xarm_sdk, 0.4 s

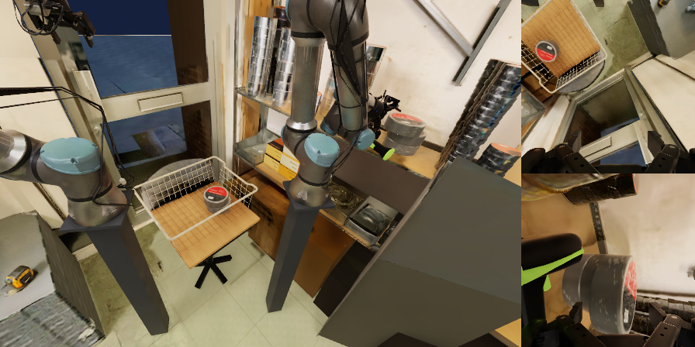R 172 -757 146, 5 -92 -39, 6 -38 92, 88. L 372 426 320, 46 2 -89, 0 100 3, 88. Camera -567 1 482, 76 -21 -61, -20 -98 10
right.set_servo_cartesian([171.7, -757.3, 145.9, 112.7, 1.9, 3.7])
right.set_gripper_position(850)
left.set_servo_cartesian([371.8, 426.3, 320.0, 178.3, 27.1, 179.2])
left.set_gripper_position(850)

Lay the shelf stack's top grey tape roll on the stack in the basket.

right.set_servo_cartesian([171.9, -756.2, 138.6, 112.4, 0.8, 3.1])
